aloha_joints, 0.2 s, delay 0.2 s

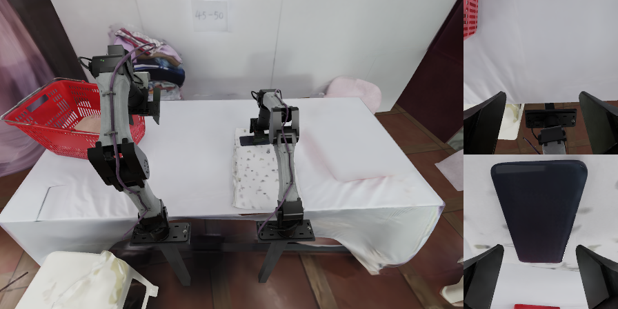R joints 4 142 128 -75 -1 90, 482 -158 38, 2 3 -100, -100 -6 -2, 86. L joints 11 85 111 -88 6 10, 275 271 314, 48 -2 -87, -1 -100 1, 87. Camera -338 -4 799, 68 -4 -74, -3 -100 2
[0.187, 1.488, 1.942, -1.528, 0.109, 0.169, 1.00, 0.062, 2.480, 2.232, -1.302, -0.025, 1.575, 0.99]

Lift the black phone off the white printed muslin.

[0.187, 1.488, 1.942, -1.528, 0.109, 0.169, 1.00, 0.057, 2.504, 2.205, -1.273, -0.009, 1.571, 1.00]
